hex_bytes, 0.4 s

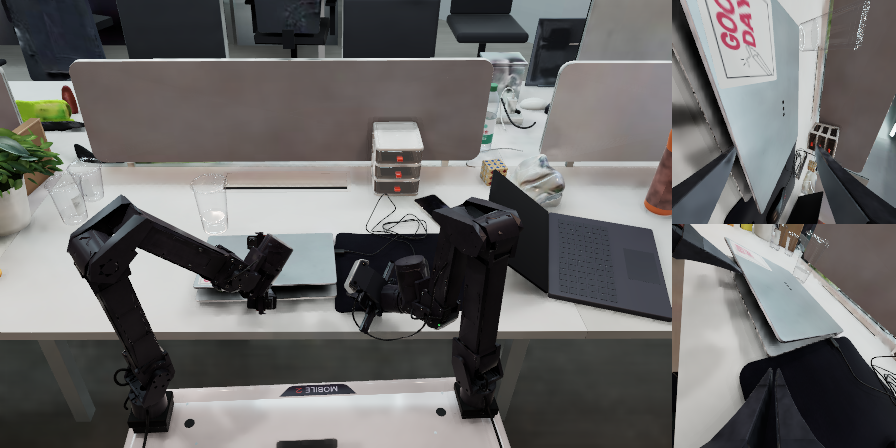R 38 858 897, -74 39 55, 42 -38 82, 6. L -157 806 921, -4 55 84, 1 -84 55, 86. Camera 900, 0 60 80, 100 0 0

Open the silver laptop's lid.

800800800800800800F077FA7F17FF7F780D7F7000
